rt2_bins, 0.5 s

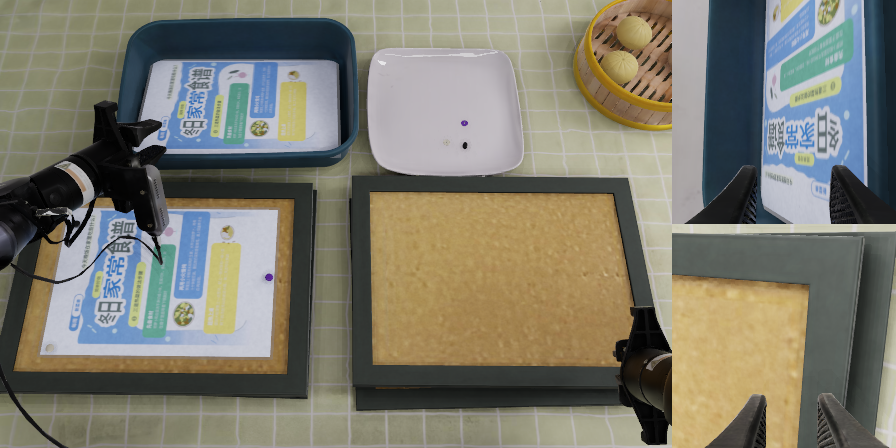R 180 -350 90, 34 -9 -94, -94 -7 -33, 20. L 462 247 119, 75 -43 -51, -57 -1 -82, 29. Camera 3 -7 866, 41 1 -91, 2 -100 0

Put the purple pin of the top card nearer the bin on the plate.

0 128 128 128 128 128 128 203 128 128 128 128 128 128 177
